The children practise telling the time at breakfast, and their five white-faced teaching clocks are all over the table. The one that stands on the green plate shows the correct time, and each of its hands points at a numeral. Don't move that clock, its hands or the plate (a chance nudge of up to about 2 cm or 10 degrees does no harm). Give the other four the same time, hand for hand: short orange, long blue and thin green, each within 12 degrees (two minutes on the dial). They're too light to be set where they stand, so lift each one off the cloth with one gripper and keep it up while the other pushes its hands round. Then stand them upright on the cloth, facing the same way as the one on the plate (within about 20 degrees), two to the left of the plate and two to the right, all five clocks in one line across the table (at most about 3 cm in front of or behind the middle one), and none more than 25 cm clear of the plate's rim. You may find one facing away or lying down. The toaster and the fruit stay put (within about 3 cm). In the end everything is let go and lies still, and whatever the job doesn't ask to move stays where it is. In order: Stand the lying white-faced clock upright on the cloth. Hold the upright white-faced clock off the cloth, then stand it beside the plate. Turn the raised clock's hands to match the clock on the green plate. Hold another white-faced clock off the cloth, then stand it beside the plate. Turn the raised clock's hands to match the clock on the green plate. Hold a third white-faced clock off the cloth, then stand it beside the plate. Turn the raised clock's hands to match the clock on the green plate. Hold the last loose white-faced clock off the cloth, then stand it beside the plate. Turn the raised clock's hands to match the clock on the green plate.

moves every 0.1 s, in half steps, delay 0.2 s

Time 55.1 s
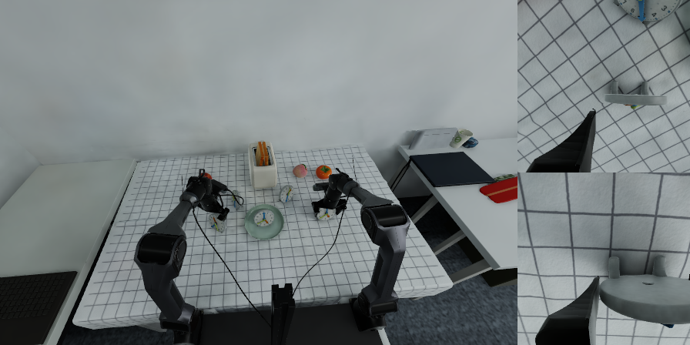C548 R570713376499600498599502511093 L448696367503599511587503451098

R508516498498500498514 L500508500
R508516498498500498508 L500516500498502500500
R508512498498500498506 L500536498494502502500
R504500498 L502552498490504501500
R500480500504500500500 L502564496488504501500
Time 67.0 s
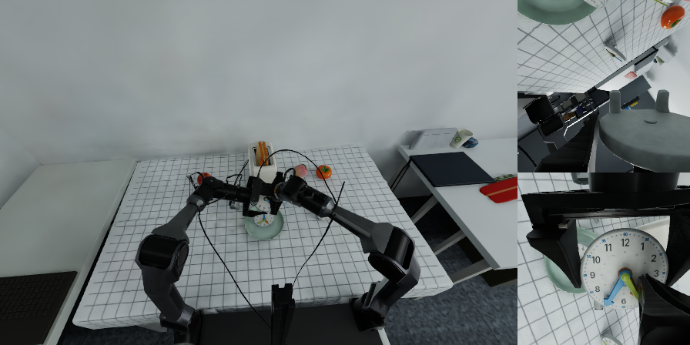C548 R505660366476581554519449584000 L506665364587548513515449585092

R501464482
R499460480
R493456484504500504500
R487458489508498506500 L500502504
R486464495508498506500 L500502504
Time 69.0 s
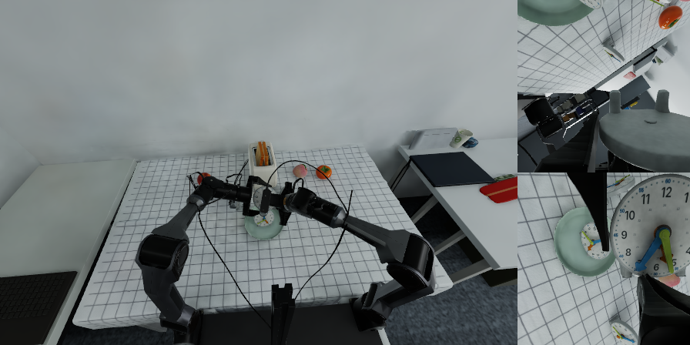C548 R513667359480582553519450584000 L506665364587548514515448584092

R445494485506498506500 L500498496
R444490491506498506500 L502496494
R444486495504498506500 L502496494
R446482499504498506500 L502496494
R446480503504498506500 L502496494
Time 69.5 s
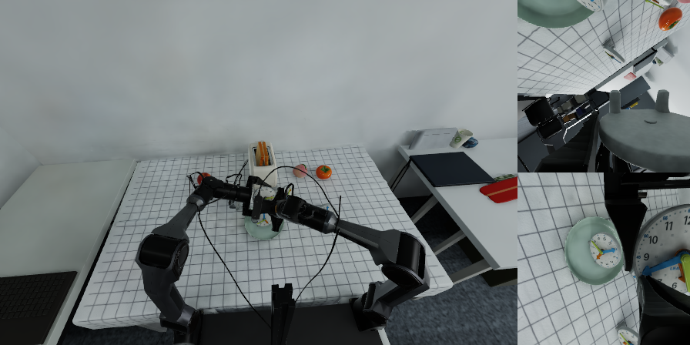C548 R506668355479582554519449584000 L506666365586548514515448584092

R447476509503492514500 L504496496
R451474513503486522500 L502496496
R453472515502482528500 L502496496
R453466521504480534500 L504496496
R461466522506484530500 L504496496
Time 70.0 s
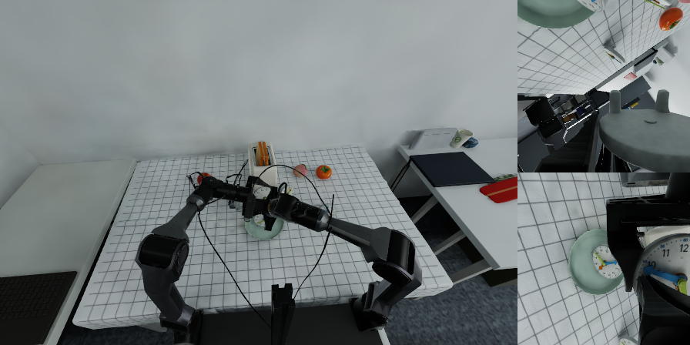C548 R500667356475582552518452585000 L505666364586548514515449584092

R471470520507488522500 L504496496
R479476515507492514500 L502498496
R483480511505494510500 L502498496
R483482509506496508500 L502498496
R485482509506498508500 L502498498
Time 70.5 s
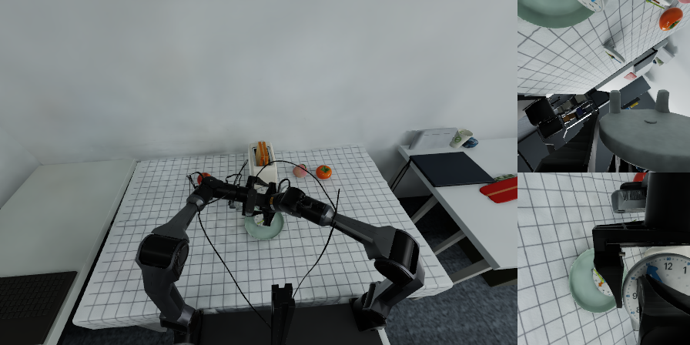C548 R496664358462579549518455587000 L505666364587548514515449584092

R485484509508498508500
R485482509508498508500
R485484509506498508500
R490488507506498506500
R490490507504498504500
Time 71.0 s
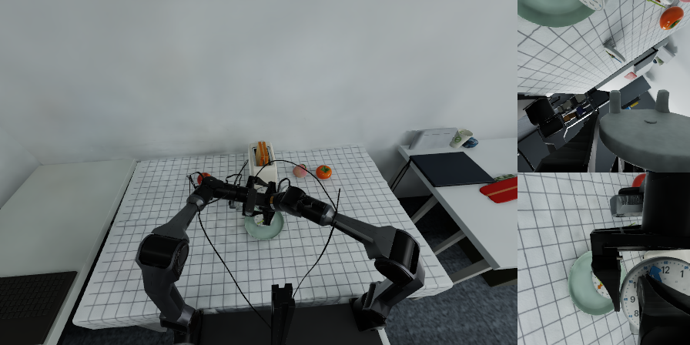C548 R495664358460578549518454587000 L506666364587548513516449584092

R492492506
R496494504
R496496502
hold
L498500504
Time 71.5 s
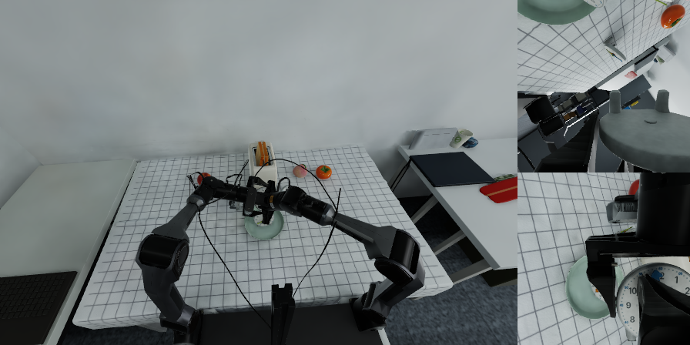C548 R494662359458576550518453587000 L506665364587548512516449585092

R498496506500500502500 L498502504
R497492512500498504500 L498500504
R499490516 L498500504
R501488518 L498502504
R501494512 L498502504
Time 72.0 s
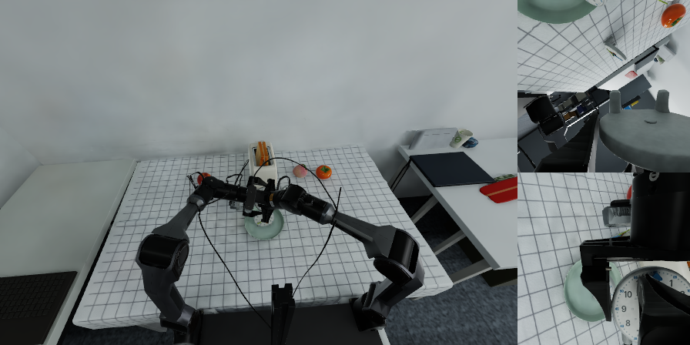C548 R493661360457575550518453586000 L506665364587548512516449585092

R502500506
R511492487
R520480471
R522480467
R520480467 L498502504
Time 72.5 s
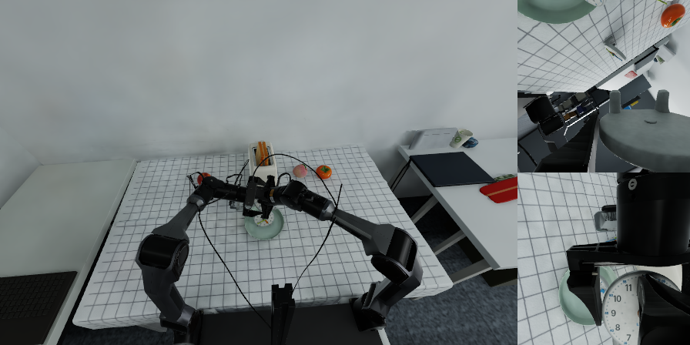C548 R493659362455574550518453586000 L506665363587547512516449585092

R515486475 L496504506
R511492479 L496504504
R538490498499508486500 L498504504
R567484516499516474500 L498504504
R577482526500520470500 L498504504
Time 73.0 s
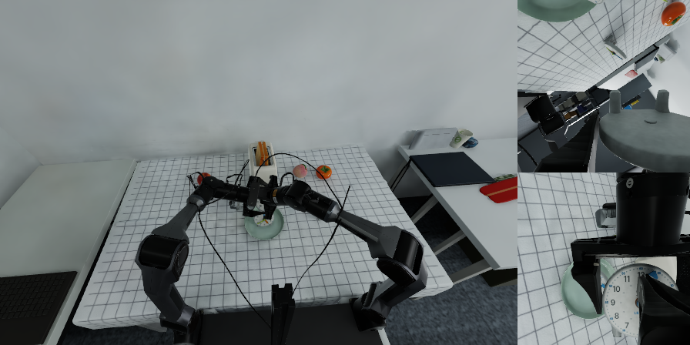C548 R496657360456575550518453586000 L506665363587547512516449584092

R576486534502522470500 L498504504
R549500525499516480500 L498504504
R527508514499510488500 L498504502
R510516509498504496500
R503520510
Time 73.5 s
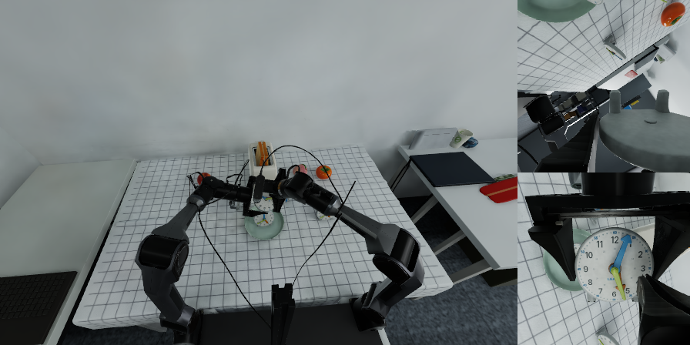C548 R507656366474580555518449584000 L506665363587547512516449584092

R502516506
R502510502
R511510489
R521516479
R526522469
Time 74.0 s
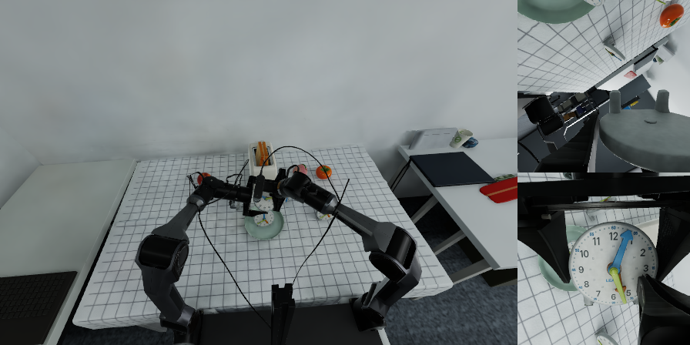C548 R507658369475580555519449584000 L506665364587548513515449584092

R526522465
R516522461 L502498498
R508522458 L502496498
R494520458 L500496498
R486518459 L500496498
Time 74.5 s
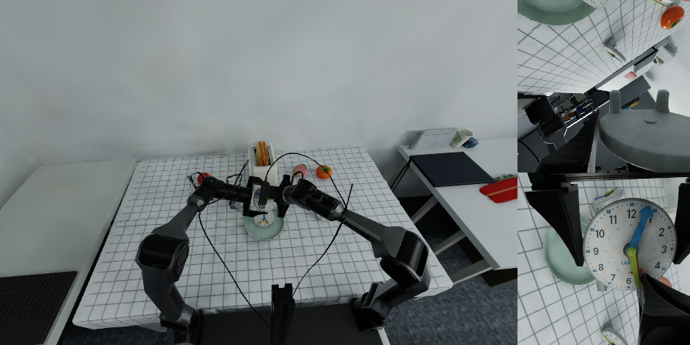C548 R511663364476580555519449584000 L506666364587548513515449585092

R484510467 L502496498
R483504475 L502496498
R491500483 L500496500
R497500488 L500496502
R499500490 L500496502
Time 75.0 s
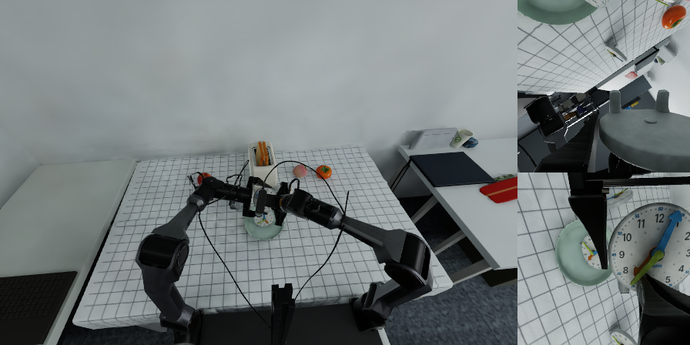C548 R508666359476580555519449584000 L506666363587548512516450585092

R499500490
R501500490
R501500490
R500500492
R502502494
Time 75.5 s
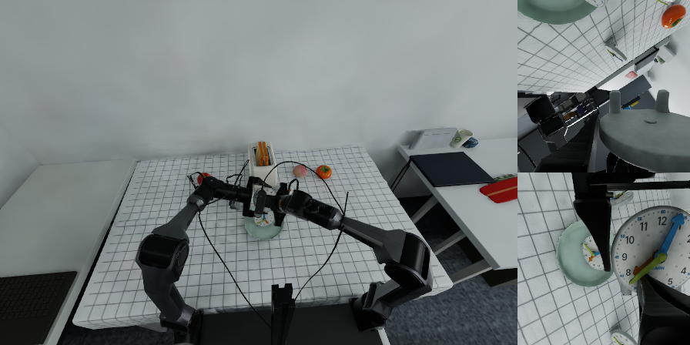C548 R508665359476580555519449584000 L506665364587548512516449585092

R504500496
R506500498
R506500498
R504500498
hold
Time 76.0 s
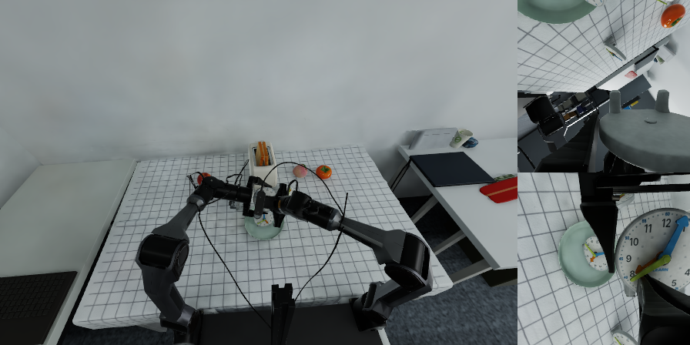C548 R507666358476580555519449584000 L506665364587548512516449585092

hold
hold
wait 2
R506484492
R513468485
R513466485
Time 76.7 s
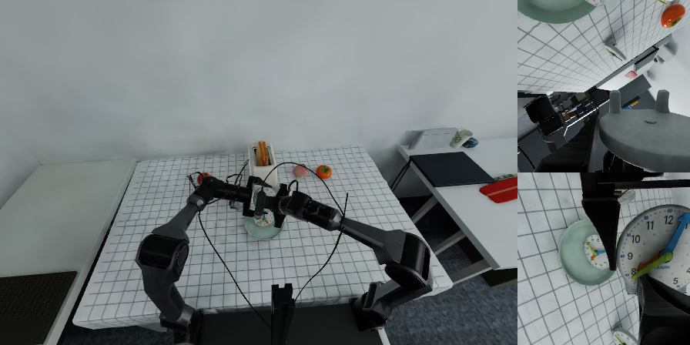C548 R508666358476580554519449584000 L506665364587548513516449585092

R507470488
R516474501505488520500
R525476511510476539500
R527484522511470547500
R518488529513470547500
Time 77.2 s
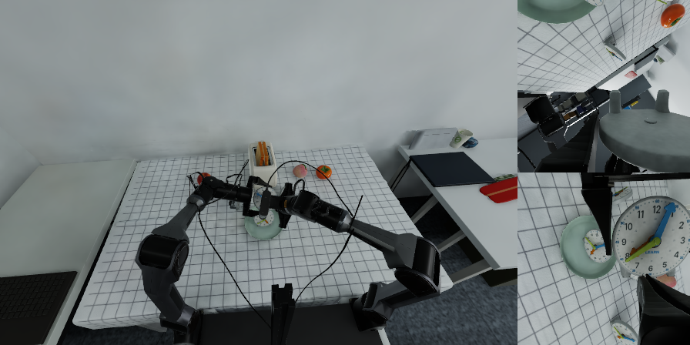C548 R513662356473580554519449584000 L506665364587548513516449585092

R505490522512480531500
R495486516509490519500
R493484510507498510500
R494486508506500506500
R495488510506500506500
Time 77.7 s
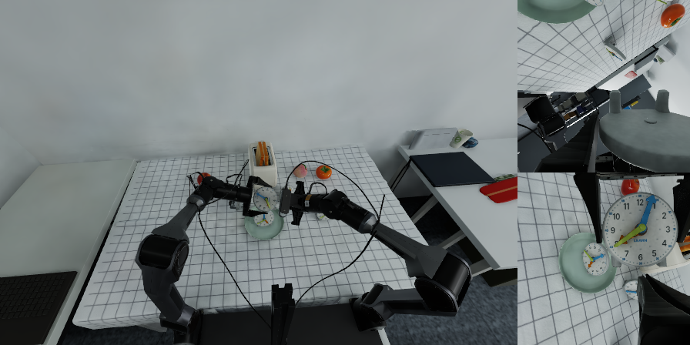C548 R516662358450570551517451585000 L506665364587548513516449585092

R495488510506500504500
R498490508
R500494504
R500496502
hold
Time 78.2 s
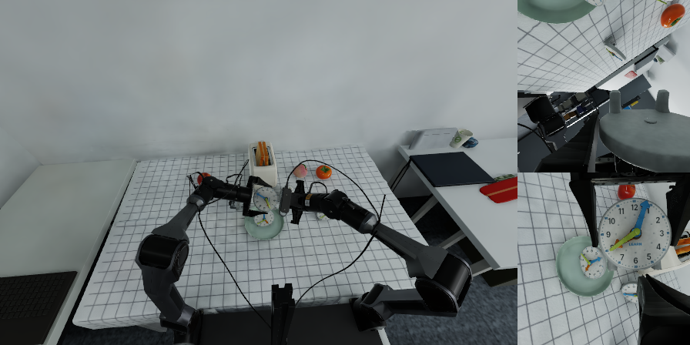C548 R516660359448568552519449584000 L506665364587548513516449585092

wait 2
R478484507497506490500
R455470514493512480500
R441466517489518473500
R441476519488520469500
R451490517488520471500
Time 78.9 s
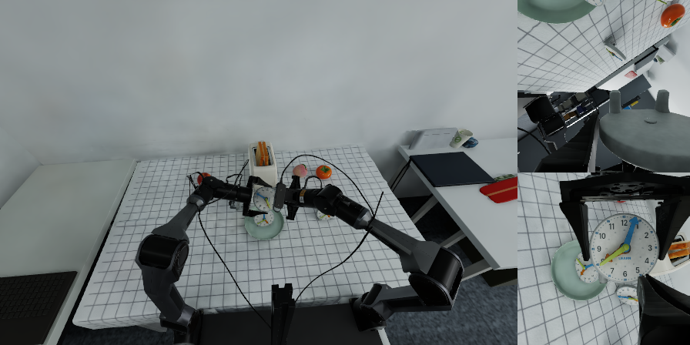C548 R511655361452569554519448583000 L506665364587548513516449585092

R459496518489518473500
R475508513491512481500
R489518509495508488500
R493532512496504494500
R493538520498504496500
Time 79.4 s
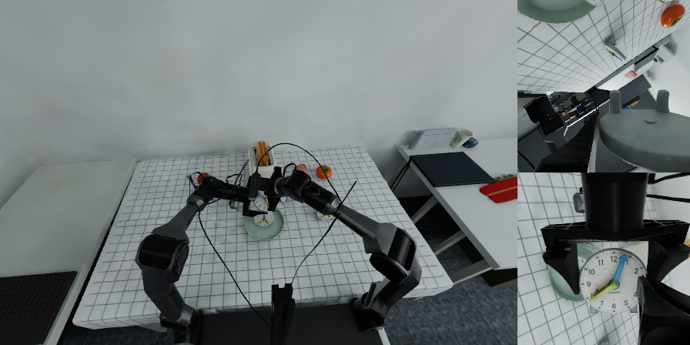C548 R501652365468578554519450584000 L506665364587548513516449585092

R493532516
R495526514
R494518506498498502500
R488514503498494508500
R482514497497492512500
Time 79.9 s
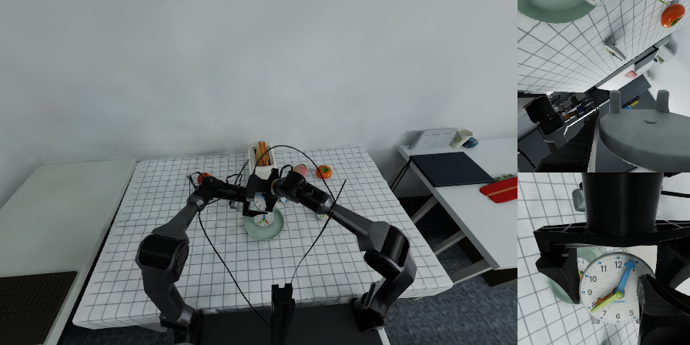C548 R499656367469579553519450585000 L506665364587548513516449585092

R481512489497490514500
R485506485499492512500
R491506485499492510500
R494504492500496506500
R498502496
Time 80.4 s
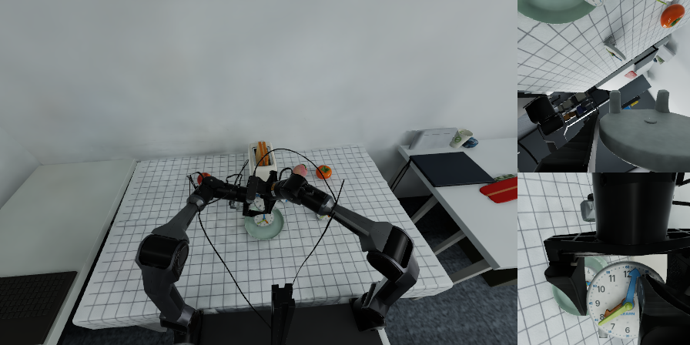C548 R496658366460577551519453586000 L506665364587548513516449585092

hold
hold
hold
R500504496
R498504494500498502500
R496502496
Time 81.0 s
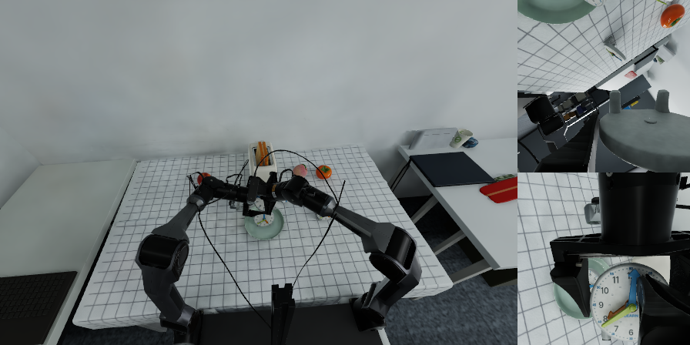C548 R496658365458576550518453586000 L506665364587548513516449585092

R496500496
R509484488500500500500
R519468479500502496500
R521468479
R519476483498502494500
